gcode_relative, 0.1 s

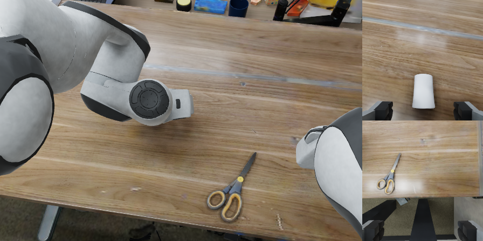R 330 -255 300, -1 1 -100, -3 -100 -1, 78. L 558 124 74, 49 12 -86, 23 -97 -1, 64. Camera 93 -15 794, 52 7 -85, 14 -99 0

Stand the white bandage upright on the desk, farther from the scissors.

T2 G91 G1 X2.7 Y1.0 Z-7.1 A0.0 B0.0 C0.0 S67.4
